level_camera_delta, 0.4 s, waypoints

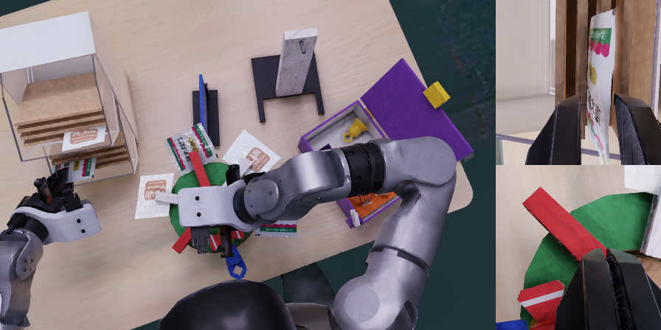R -67 819 86, -63 77 -8, -11 1 99, 0. L -271 867 155, 20 61 77, 15 76 -64, 13. Camera 968, 0 98 20, 100 0 0

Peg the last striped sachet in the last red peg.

L504507508499500500499
